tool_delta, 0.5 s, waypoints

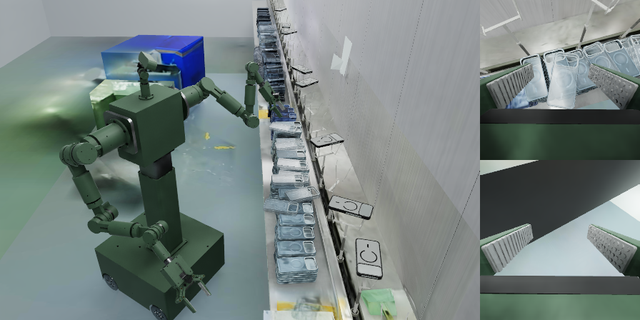R -150 1322 993, 62 66 -42, -56 0 -83, 85. L 258 1019 2114, 59 80 -14, -28 4 -96, 85. Base. Head 59 28. Camera 1293, 0 54 84, 100 0 0

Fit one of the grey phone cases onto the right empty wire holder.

R500500500 L472507543487486512500 B500500500 E500500
